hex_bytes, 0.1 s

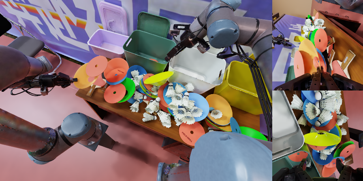R 186 499 466, -38 92 6, -68 -23 -70, 76. L -363 659 417, 94 27 21, -26 96 -10, 2. Camera 804, 1 88 47, 100 -1 0

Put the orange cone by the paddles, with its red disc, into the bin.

94F83779C84880C8952277E27AF7E78CF805803FFF
